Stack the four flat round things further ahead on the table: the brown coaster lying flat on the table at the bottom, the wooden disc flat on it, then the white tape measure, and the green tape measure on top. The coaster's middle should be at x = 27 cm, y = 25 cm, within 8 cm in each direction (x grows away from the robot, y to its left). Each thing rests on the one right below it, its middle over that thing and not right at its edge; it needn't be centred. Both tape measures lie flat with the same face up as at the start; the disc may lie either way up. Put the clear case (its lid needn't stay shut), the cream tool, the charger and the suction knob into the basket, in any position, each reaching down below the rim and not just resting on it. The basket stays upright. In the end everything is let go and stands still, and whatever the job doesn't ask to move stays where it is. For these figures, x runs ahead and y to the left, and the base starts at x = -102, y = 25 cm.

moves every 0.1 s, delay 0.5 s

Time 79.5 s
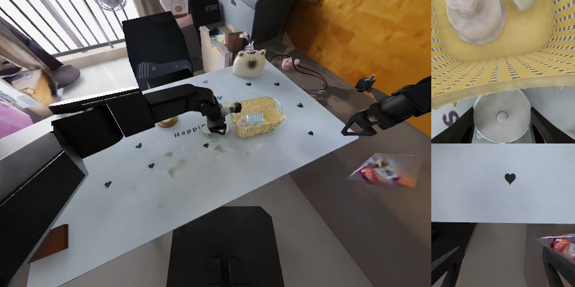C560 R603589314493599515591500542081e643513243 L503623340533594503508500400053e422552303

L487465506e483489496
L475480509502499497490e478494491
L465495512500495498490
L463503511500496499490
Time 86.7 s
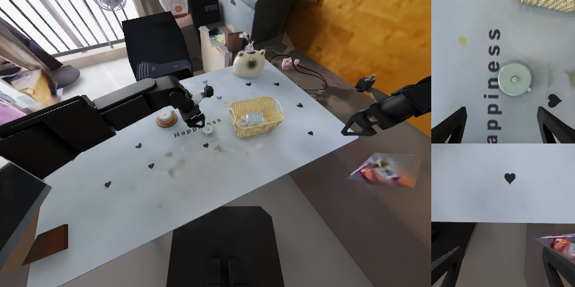C560 R603589314493599515591500542082e643513243 L479608341532594515542500409072e400553290

L502502497
L502502498
L502502497
L502502498
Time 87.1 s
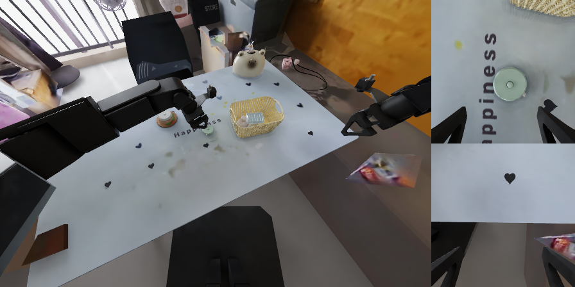C560 R603589314493599515591500542082e643513243 L482609340531594515543500410072e401554290

L502501499
hold
hold
hold
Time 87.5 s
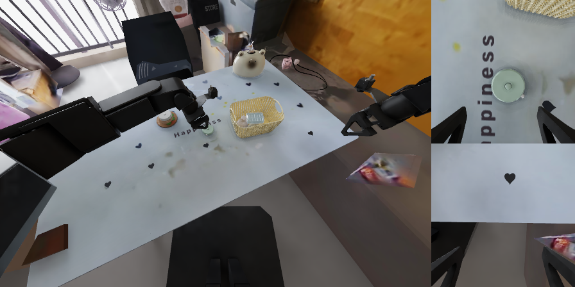C560 R603589314493599515591500542082e643513243 L482609340531594515543500410072e402554290

hold
L503508500
L506516500
L508522499
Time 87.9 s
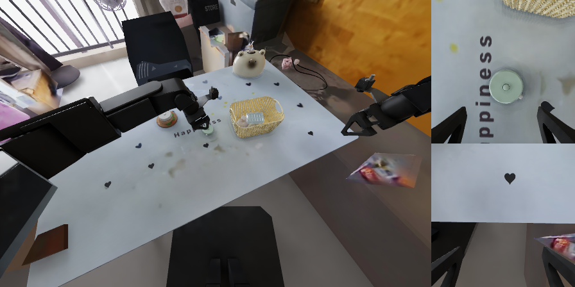C560 R603589314493599515591500542082e643513243 L483609339531594515542500409072e402554290

L504523500
L500519502
L499515503
L498513503
L498511503
L497512502
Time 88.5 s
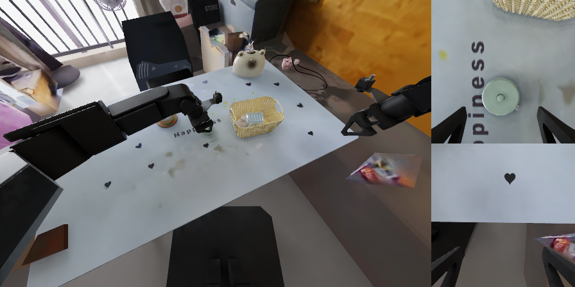C560 R603589314493599515591500542082e643513243 L486614338532594515541501409072e405556291

L498512502
L498512502
L498510502
L497507502
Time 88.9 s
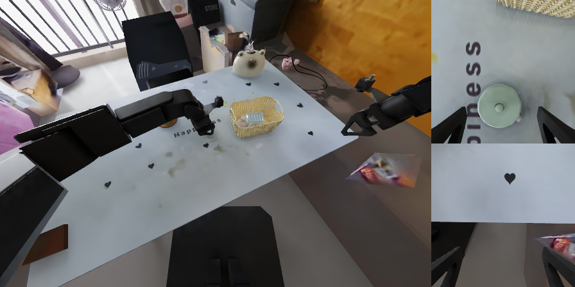C560 R603589314493599515591500542082e643513243 L487618339531594515541501409072e407558291

L497505502
L497504502
L497504501
L497503501
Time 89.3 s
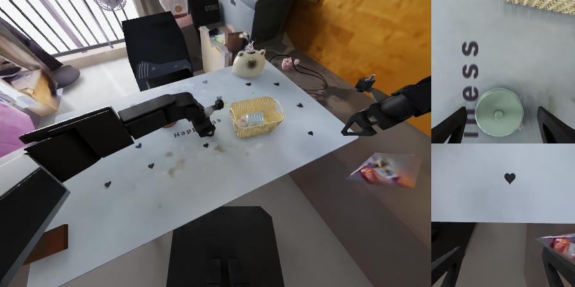C560 R603589314493599515591500542082e643513243 L488621339531594515541501409072e407559291

L498502500
hold
hold
hold
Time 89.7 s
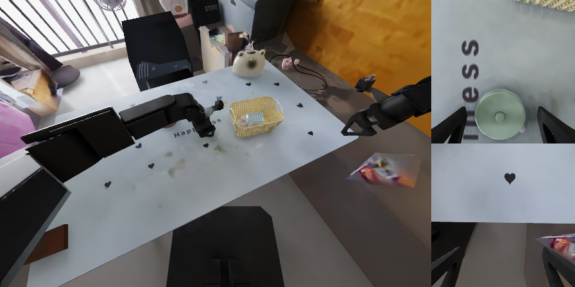C560 R603589314493599515591500542082e643513243 L487622339531594515541501409072e408560291

L499500500500500500460
L499500501500500500460
L499500501500500500469
L499500501500500500482
L499500501500500500482
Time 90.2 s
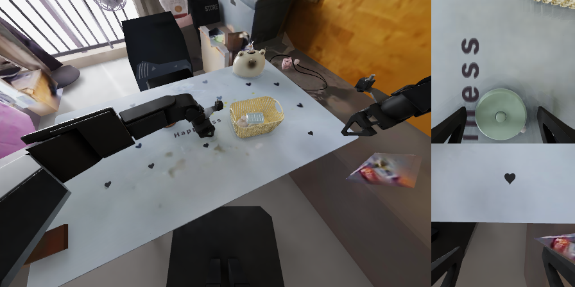C560 R603589314493599515591500542082e643513243 L487623339531594515542500409072e408560291

L500500501500500500482
hold
hold
L495490502
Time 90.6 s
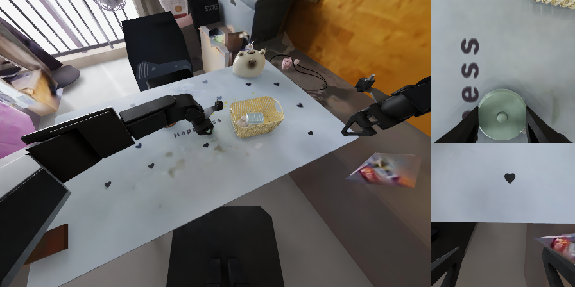C560 R603589314493599515591500542082e643513243 L487623339531594515542500409045e408560291

L492480503
L482476507
L475474512
L470477515
L469482515
L469484515
L467485517501498499490
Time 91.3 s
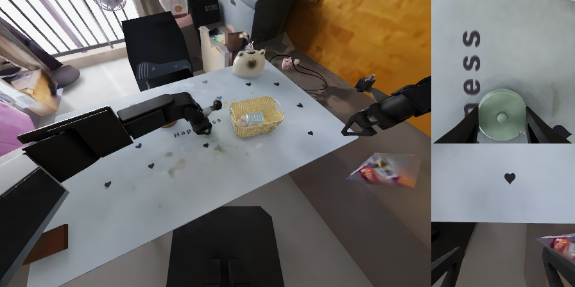C560 R603589314493599515591500542082e643513243 L484621339529595513541499409045e406558291

L466484518501497499490
L466484518502497499490e486491492
L466485518502498499490e487492492
L466487517501498499490
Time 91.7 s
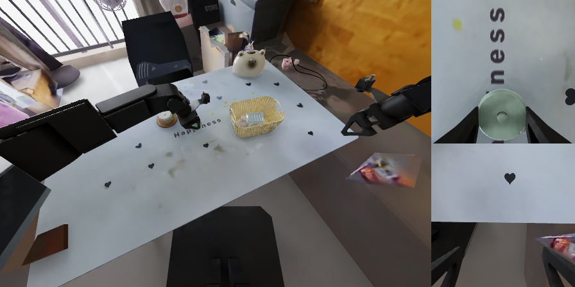C560 R603589314493599515591500542082e643513243 L473616342530595513539500408045e399553289

L464489517501497499490
L466487518502497499490
L477489513502497499490
L482492512501497499490
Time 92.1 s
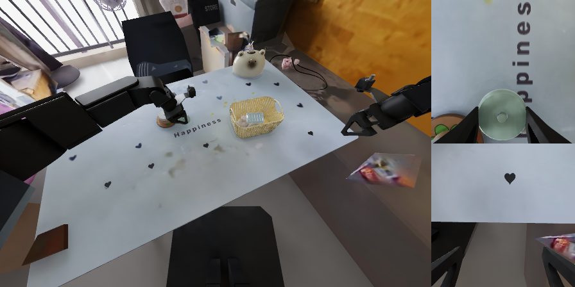C560 R603589314493599515591500542082e643513243 L461612346530594513539500408045e394548286

L484494510
L481494513
L484494510
L488498508
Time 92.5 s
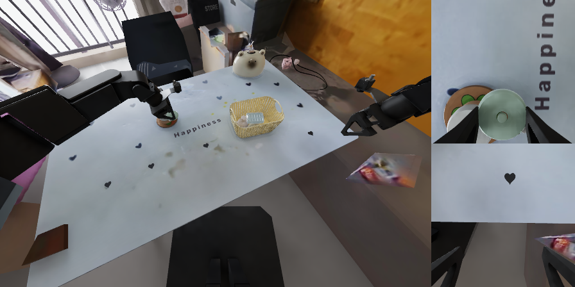C560 R603589314493599515591500542082e643513243 L448610351530595513540500409045e391545285

L492500506
L495502505
L497503504
L498504503
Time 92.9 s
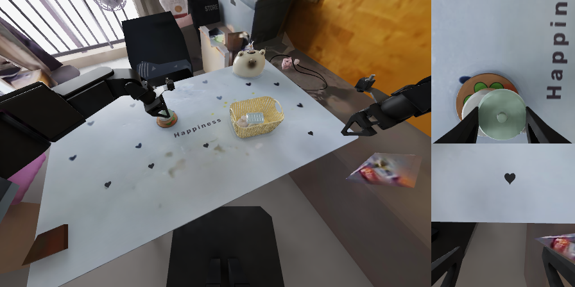C560 R603589314493599515591500542082e643513243 L442610353531594512541499409045e390543285

L498504503
L500504503
L502502502
L504500501
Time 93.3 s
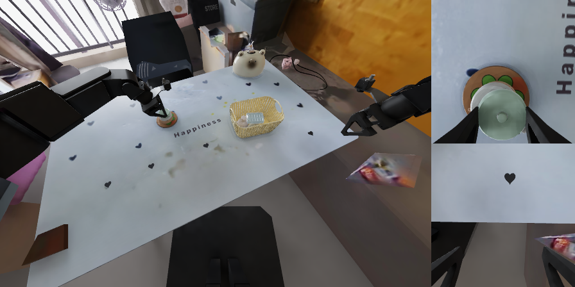C560 R603589314493599515591500542082e643513243 L439612355531594514542499409045e390543285

L505500500
L505500500
L505500500
L504500500
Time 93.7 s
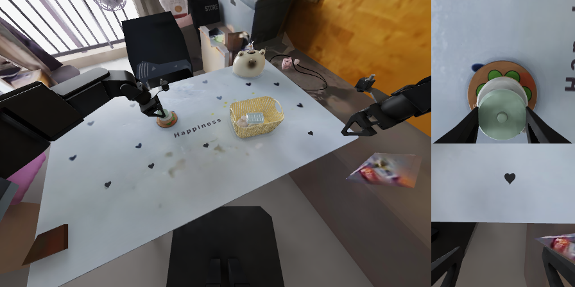C560 R603589314493599515591500542082e643513243 L437613356530594514543500410045e390543285

L504500500
L502499500
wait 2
L501499501501501500523
L501499501501501500523
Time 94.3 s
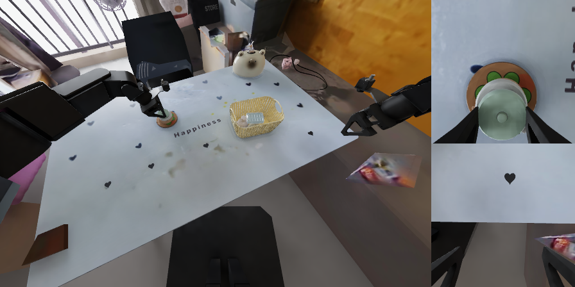C560 R603589314493599515591500542082e643513243 L437613355530594514542500409045e391544285

L501499500500500499518
hold
hold
hold
hold
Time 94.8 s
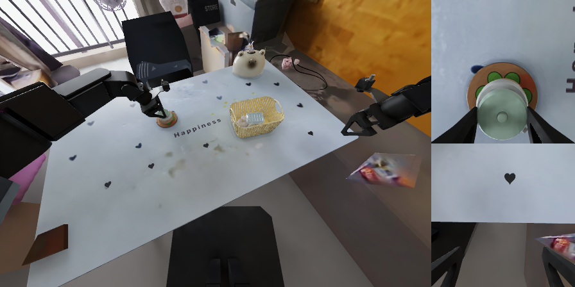C560 R603589314493599515591500542082e643513243 L437613356530594515542500409057e391544285

L501489498
L501477497
L500466492501500502500
L496460488501499503500
L500461485501501502500
L502467484501502503500
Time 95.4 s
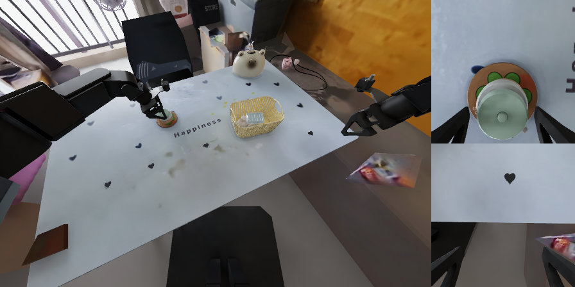C560 R603589314493599515591500542082e643513243 L438613355531594514542500409066e390543285

L502481491
L500491498
L497497501
L496497501
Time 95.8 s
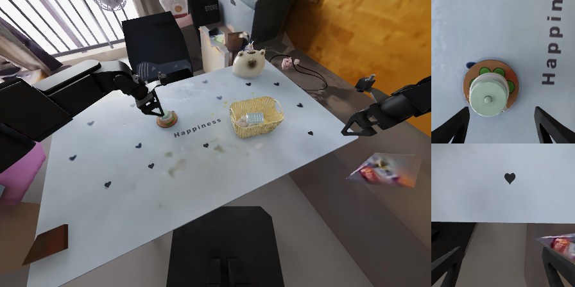C560 R603589314493599515591500542082e643513243 L439602351529595512543499410066e386540282

L497497501
L496497501
L497498501
hold
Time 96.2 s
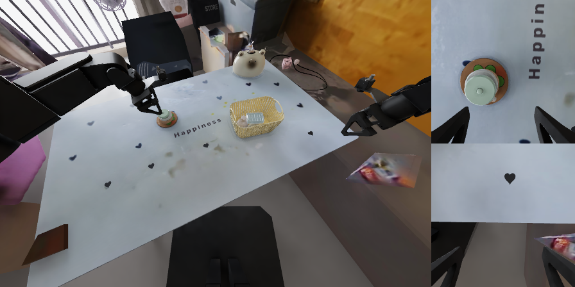C560 R603589314493599515591500542082e643513243 L440596347527595512541500409066e384537280

hold
hold
hold
hold
hold
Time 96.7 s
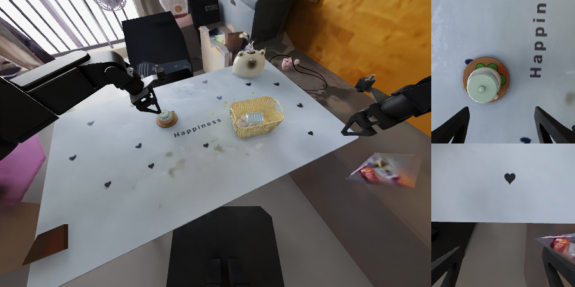C560 R603589314493599515591500542082e643513243 L439596348527595513542500409066e383537279

hold
hold
hold
hold
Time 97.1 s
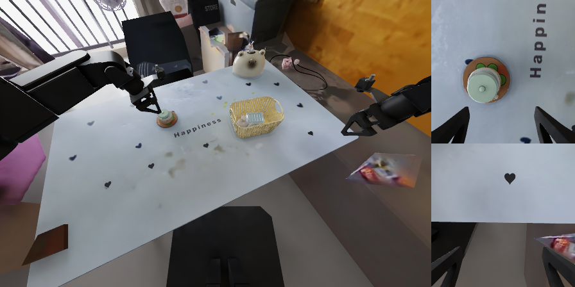C560 R603589314493599515591500542082e643513243 L440595348527595513542500409066e383537279

hold
hold
hold
hold
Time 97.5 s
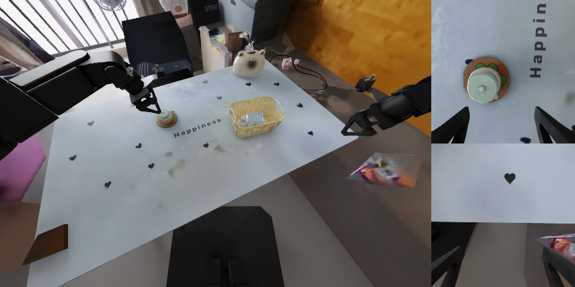C560 R603589314493599515591500542082e643513243 L439595348527595513542500409066e383537279

done
